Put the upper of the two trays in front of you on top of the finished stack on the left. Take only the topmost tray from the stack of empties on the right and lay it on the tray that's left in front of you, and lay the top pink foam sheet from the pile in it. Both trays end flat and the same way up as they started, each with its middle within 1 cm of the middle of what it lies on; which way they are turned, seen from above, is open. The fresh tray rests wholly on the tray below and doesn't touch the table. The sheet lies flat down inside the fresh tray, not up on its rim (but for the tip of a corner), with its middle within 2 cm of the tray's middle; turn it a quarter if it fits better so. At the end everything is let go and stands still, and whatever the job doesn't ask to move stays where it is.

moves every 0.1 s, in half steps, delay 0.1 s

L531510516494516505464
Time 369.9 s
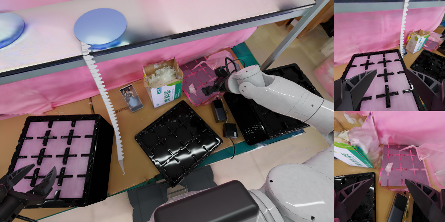C566 R555671359468583546583501555080e629599276 L401633259508558581599501489080e444636160

L560518530489532507464
L587528543482546511478
L600532549480552513500e421430491
L610534552479558515500e403414504
L611542548476558516500
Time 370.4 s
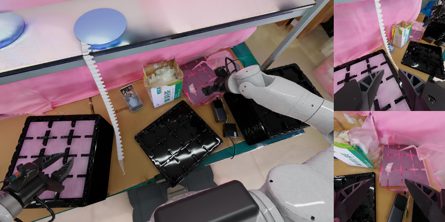C566 R555671359468583546583501555080e629599276 L420639269528568568590507456045e432627162

L608544545479558515500
L603544541479560515500
L595550533479558515500e392388601
L588556526480558517500e405360622
L580566511482558520500
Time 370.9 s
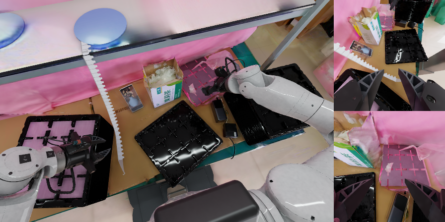C566 R555671359468583546583501555080e629599276 L446651280546582535555504417045e407604180

L569566506489558524500
L559570499496556526500
L555576489500558527500
L555580483500558527500
L554580481501558525500
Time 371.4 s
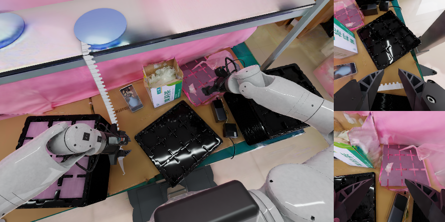C566 R555671359468583546583501555080e629599276 L463668282538592510506509401045e400575214

L554584474503558526500
L550588471503558526500
L550592465501558523500
L546594466503556524500
L543588467501554523500
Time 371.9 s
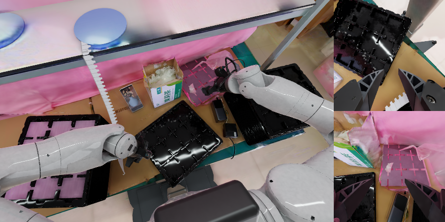C566 R555671359468583546583501555080e629599276 L475689278517599501454509411045e412571247

L545584468502554521500
L538570476503544518500
L533560474500536515500e595524572
L517534484500520508500e563508542
L504510493499506504500
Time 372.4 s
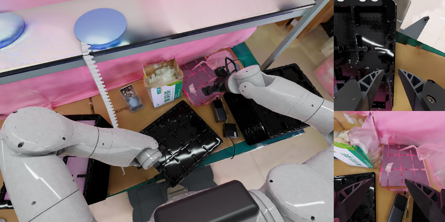C566 R555671359468583546583501555080e629599276 L484706272501600500424501435045e431579270

hold
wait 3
L500502500
L499506502
L499506502
L500506500e526486512
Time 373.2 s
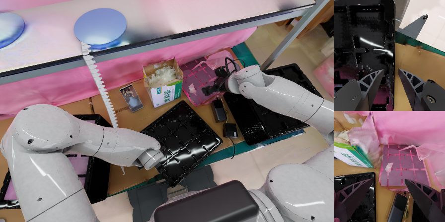C566 R555671359468583546583501555080e629599276 L484708272500600500423500436045e434579271

L500506500e531482514
L496502507
L496502505
L499504504
L501504504e522488509
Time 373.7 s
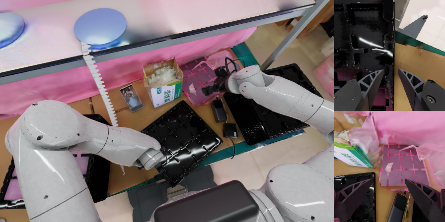C566 R555671359468583546583501555080e629599276 L483709272500600500423500436045e438577273

L501506502e528486511
L496504505
L497502503
L499502502
L501504502e521492506
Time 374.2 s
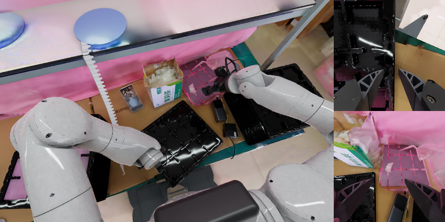C566 R555671359468583546583501555080e629599276 L483710272500600499423500436045e442576275

L501506504e527490508
L498504506
L498504506
hold
L500504500e519494506
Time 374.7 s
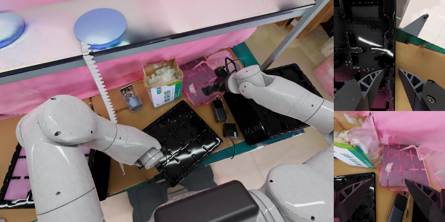C566 R555671359468583546583501555080e629599276 L483711273500600500423500436045e445575276

L501506498e525494507
L497504503
L499504504
L501504502
L502504501
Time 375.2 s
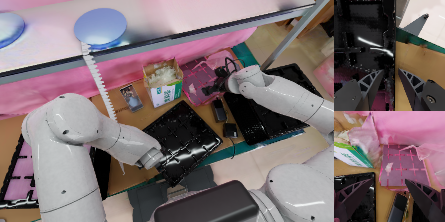C566 R555671359468583546583501555080e629599276 L483713273500600500423500436045e448575277

L500504500e524494505
L500506500e527494506
L498504506
L499504504
L499504502
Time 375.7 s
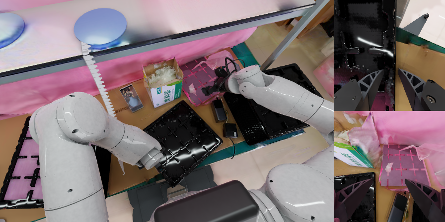C566 R555671359468583546583501555080e629599276 L483714273500600500423500436045e452575278

L500506500
L502506501e522498504
L500500500
L500500500
L501496496
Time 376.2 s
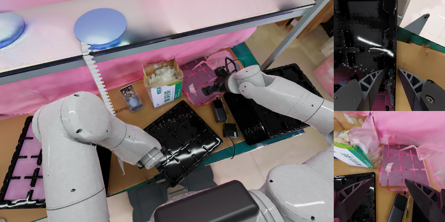C566 R555671359468583546583501555080e629599276 L483714273500600500424500435043e453574278

L499494498
L500494500
L499496502500500500460
L500498500500500500460
L500498500500500500472
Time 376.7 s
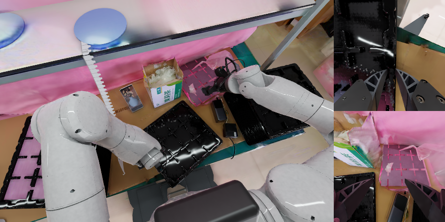C566 R555671359468583546583501555080e629599276 L483714273500600500423500436027e453574278

L500498500500500500476
L500500500500500500476
L500500500500500500476
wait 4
L500488500
L500478500
L499464502
L501456504
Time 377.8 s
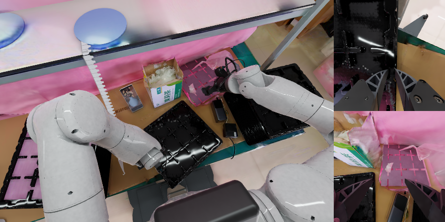C566 R555671359468583546583501555080e629599276 L483711272499600499424499436025e453571277

L500456506
L502458507502502499490
L501474504
L501490504
hold
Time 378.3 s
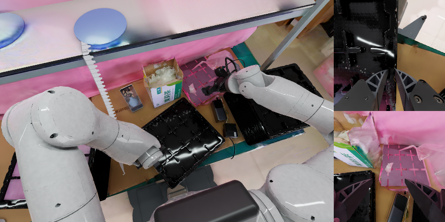C566 R555671359468583546583501555080e629599276 L483703272500600500423500436025e451562273

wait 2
L490466505500506500490
L476436510500512500490
L463404526504518499490
L455386530504522499490
L444378535506522502490e451404393
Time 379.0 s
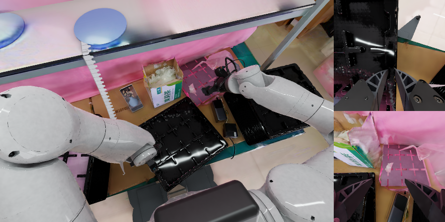C566 R555671359468583546583501555080e629599276 L478689273501600498416500445025e448550264

L438378534506524502490e441422382
L428390518505518497490
L413400505506512500490
L397424482506504502490
L391444467e429498360
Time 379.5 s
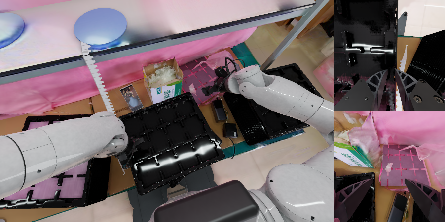C566 R555671359468583546583501555080e629599276 L459662274500600498408499462025e435533235

L387470454502494499490e423522366
L391486453503494497490
L389496446503492497490
L388496448505492497490
L386496449504490499490e480540394
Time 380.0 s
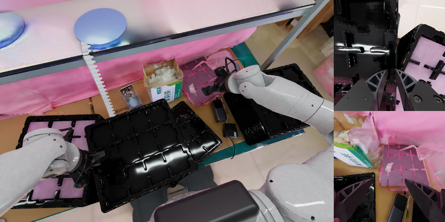C566 R555671359468583546583501555080e629599276 L429657260500600498408499460025e421537204

L386496447504490499490e490536409
L388498448504490499490
L383496444502488501490
L386498441502488499490
L387498439504486499490e507508471
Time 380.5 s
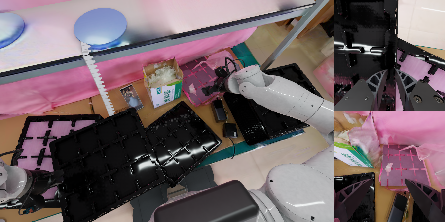C566 R555671359468583546583501555080e629599276 L400657244501600498411500454025e419544184

L389498446504480501490e504496499
L386498443499474504490
L428502447498462501490
L470502453498452499490e517460541
L493500460498450499490e527444556
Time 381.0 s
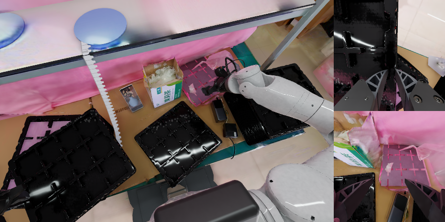C566 R555671359468583546583501555080e629599276 L377657232501600502426502433025e420545183

L498500458496450501490
L509502471496452499490
L513500483496452499490
L514500494496452501490e518470560
L513502500496452501490e515474561
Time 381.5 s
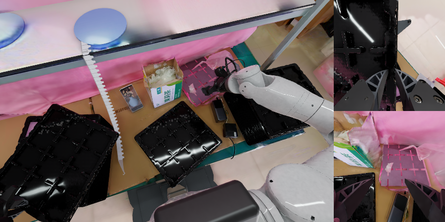C566 R555671359468583546583501555080e629599276 L378656227501600502464502407025e425535194

L521506498496456499490
L530508498496460499490
L525512499496468499490
L517514499496476499490
L509508498496488499490
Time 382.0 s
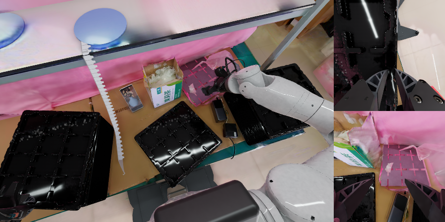C566 R555671359468583546583501555080e629599276 L384658228501600501500501400025e428531204

hold
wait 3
L500502500
L500504500
L500506500
L500508500
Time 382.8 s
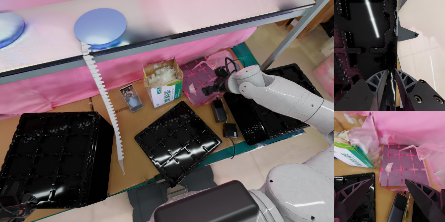C566 R555671359468583546583501555080e629599276 L384659228501600499503499400025e428531206

L500508500500498500490
L500506500
L502506501
L502508501
L499508502
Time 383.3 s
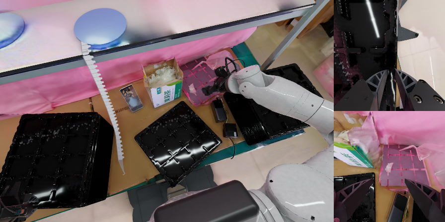C566 R555671359468583546583501555080e629599276 L384661228501600499504499400025e427531206

L499508502
L500506500
L500506500
L500506500
L500506500
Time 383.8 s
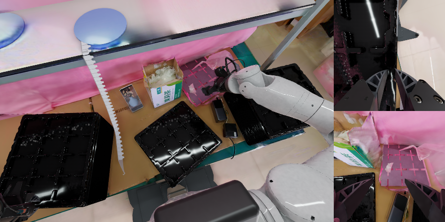C566 R555671359468583546583501555080e629599276 L385662228501600499504499400025e426532206

L500506500
L500508500
L499506502
hold
hold
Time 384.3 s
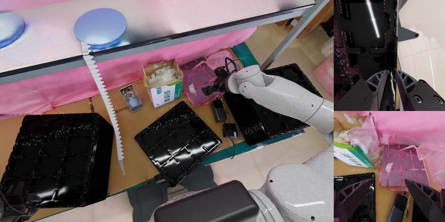C566 R555671359468583546583501555080e629599276 L385664228502600499504499400025e425533207

hold
L498500499500500500518
L498500499500500500518
L500500500500500500514
hold
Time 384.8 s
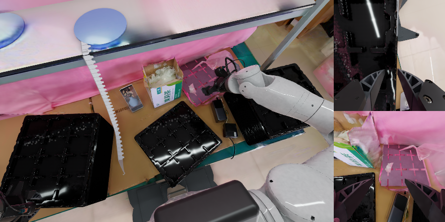C566 R555671359468583546583501555080e629599276 L384664228501600499504499400040e426533207

hold
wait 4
L500480500
L500460500
L496434499
L496420499
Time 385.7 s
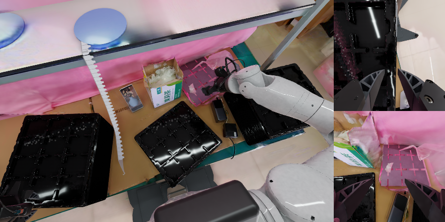C566 R555671359468583546583501555080e629599276 L385658228503600499504499400041e429531206

L494422500
L494430500
L494460500e523490480
L494486500e506498481
L499498504
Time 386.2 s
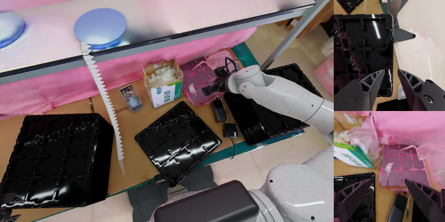C566 R555671359468583546583501555080e629599276 L385644227502600498504498400041e438525205

hold
hold
Re498484506
Re497466511
Re496458513
R505504497e494454513
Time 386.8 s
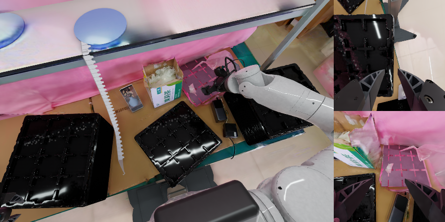C566 R555670359468582547583501555080e629594277 L385644228502600499504499400041e438525204

R502504499e489444516
R502502499e484434520
R507502498e479430521
R509502498e475434520
R507504498e471436521
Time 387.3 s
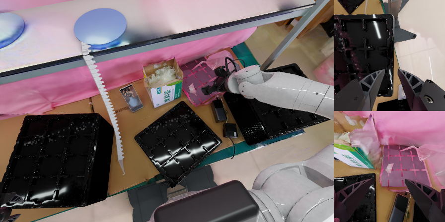C566 R554670359468582547584502555080e625580281 L385644228502600499504499400041e438525203

R504502499e465438521
R504502499e461440520
Re457442518
R504502499e471462512
R504500499
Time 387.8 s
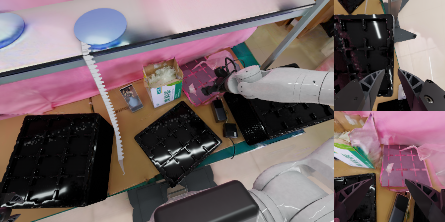C566 R555671359468583546583502555080e617566286 L385644228502600499504499400041e438525203

hold
hold
hold
hold
R512494493499482496464
R524486488497464489464
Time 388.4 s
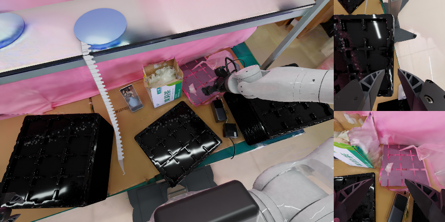C566 R555671358467583545581501558073e615563286 L385644228502600499504499400041e438525203

R543478490497454482478
R547474489497446480495
R552474488497444480500
R552474488497442480500
R552476486497442480500
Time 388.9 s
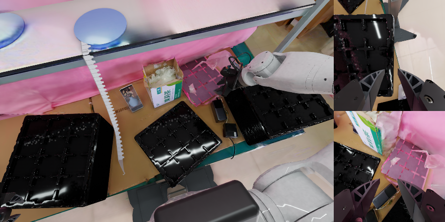C566 R564665353463590524544494590044e613556283 L385644228502600499504499400041e438525203

R552480486497442480500
R550482486497442480500
R550484486498442479500
R549490481496442478500
R547492481496442480500
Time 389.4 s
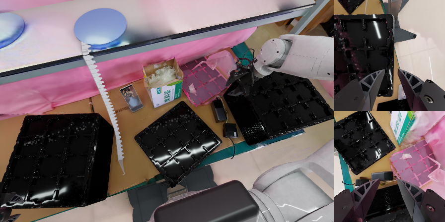C566 R575660349470595504493493600044e608551284 L385644228502600499504499400041e438525203

R547494481497442482500
R545496482501442484500
R541498483503440489500
R534498483506438495500
R532500483507440498500
